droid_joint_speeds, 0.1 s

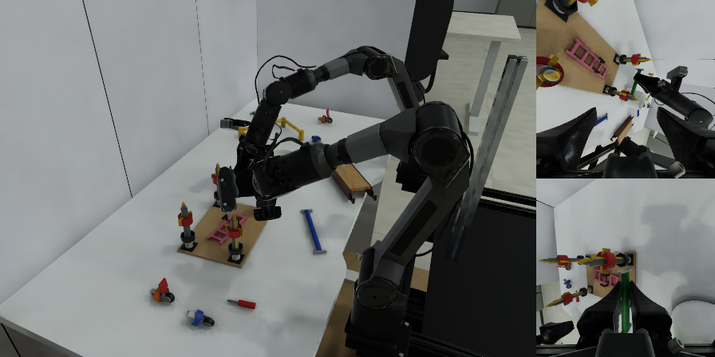R joints 40 123 -99 22 43 25, 389 67 90, 22 51 -83, 6 -86 -51, 12. L joints 8 72 -39 -66 55 12, 279 184 156, 42 -69 -59, 35 -48 81, 98. Camera -31 842 643, 34 -77 -55, -91 -41 0

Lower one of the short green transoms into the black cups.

[0.04, 0.10, -0.07, -0.13, -0.03, 0.09, 1.00, -0.02, -0.02, 0.00, 0.01, 0.00, -0.03, 0.00]
